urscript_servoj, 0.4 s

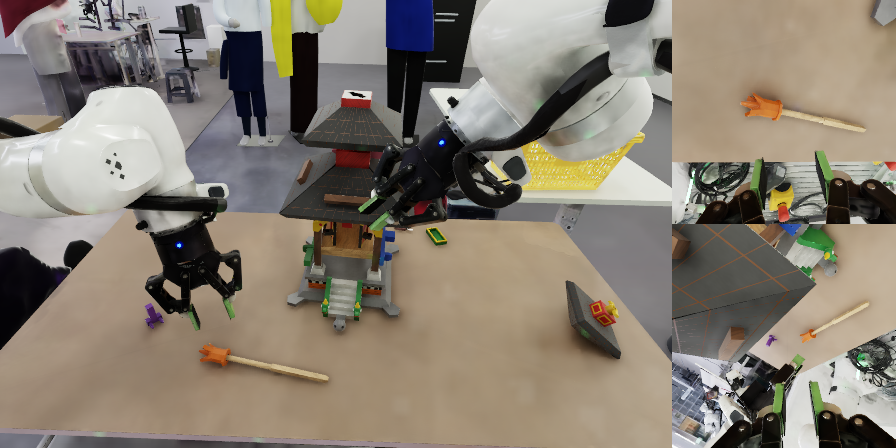R joints 1 -30 29 -138 59 122 56, 354 -33 276, 3 65 -76, -79 -46 -42, 25. L joints -29 -29 5 -154 -16 120 -36, 291 213 117, -19 -23 -96, 37 -92 14, 50. Camera -101 18 577, 82 1 -57, 3 -100 2
servoj([0.0253, -0.5151, 0.4990, -2.4093, 1.0212, 2.1348, 0.9811]) # right
rq_move(181) # right
servoj([-0.5142, -0.5066, 0.0920, -2.6921, -0.2730, 2.0964, -0.6280]) # left
rq_move(110) # left

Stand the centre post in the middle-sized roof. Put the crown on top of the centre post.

servoj([-0.0236, -0.4118, 0.6867, -2.3146, 0.8765, 2.1968, 1.3377]) # right
rq_move(182) # right
servoj([-0.4792, -0.5181, 0.0904, -2.7463, -0.3364, 2.1553, -0.7663]) # left
rq_move(109) # left
